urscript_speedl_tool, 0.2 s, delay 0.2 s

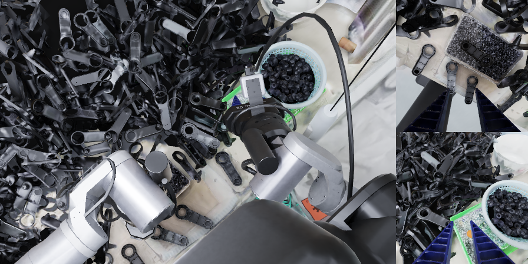R 100 981 352, -19 64 74, 97 1 25, 31. L -93 1002 102, -2 100 -1, 25 2 97, 45. Camera 1121, 0 96 27, 100 0 0

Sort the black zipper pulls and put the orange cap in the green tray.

speedl(in_tool([0.000, 0.000, 0.000, 0.00, 0.00, 0.00]), a=5) # right
rq_move(181) # right
speedl(in_tool([0.029, -0.014, -0.030, -0.01, 0.10, 0.10]), a=5) # left
rq_move(141) # left
